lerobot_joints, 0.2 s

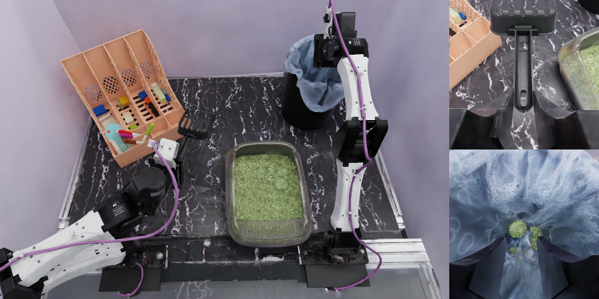R joints -1 132 145 -54 0 0, 585 -320 244, 75 -2 -66, -2 -100 0, 41. L joints -56 38 34 -15 -36 -11, 218 150 221, 91 -30 -27, -32 -95 -2, 21. Camera -182 6 952, 51 1 -86, -1 -100 -2
{"right_j1.pos": -1.4, "right_j2.pos": 132.5, "right_j3.pos": 144.8, "right_j4.pos": -53.7, "right_j5.pos": -0.4, "right_j6.pos": 0.3, "right_grip.pos": 46, "left_j1.pos": -55.6, "left_j2.pos": 37.8, "left_j3.pos": 33.5, "left_j4.pos": -15.0, "left_j5.pos": -36.0, "left_j6.pos": -11.0, "left_grip.pos": 24}

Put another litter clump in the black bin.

{"right_j1.pos": -1.4, "right_j2.pos": 131.4, "right_j3.pos": 143.8, "right_j4.pos": -53.1, "right_j5.pos": -0.4, "right_j6.pos": 0.3, "right_grip.pos": 47, "left_j1.pos": -55.6, "left_j2.pos": 37.8, "left_j3.pos": 33.5, "left_j4.pos": -15.0, "left_j5.pos": -36.0, "left_j6.pos": -11.0, "left_grip.pos": 0}
